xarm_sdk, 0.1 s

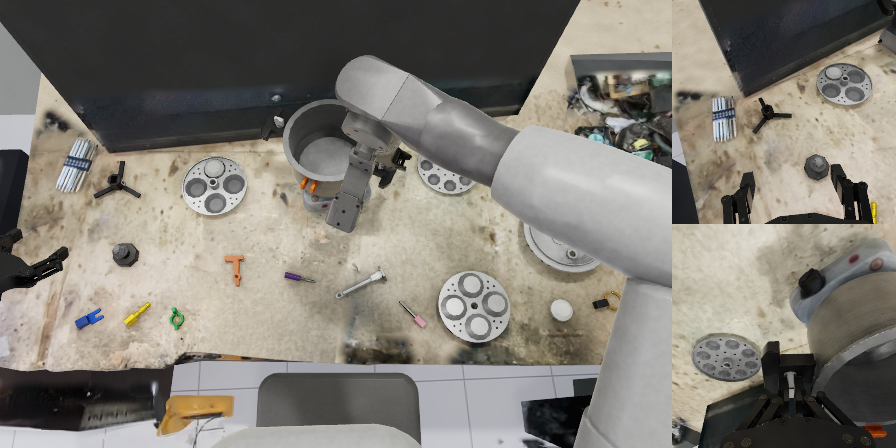R 512 -75 142, 24 -11 -97, 41 91 0, 5. L 362 444 170, 76 -28 -58, -35 -94 -2, 72. Camera 146 0 849, 34 0 -94, 0 -100 0
right.set_servo_cartesian([512.1, -74.8, 142.4, -179.8, 15.0, 156.0])
right.set_gripper_position(63)
left.set_servo_cartesian([361.8, 444.2, 170.0, -178.3, -54.3, -22.1])
left.set_gripper_position(850)

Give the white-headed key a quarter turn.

right.set_servo_cartesian([511.7, -74.9, 142.4, -179.8, 15.0, 161.4])
right.set_gripper_position(0)
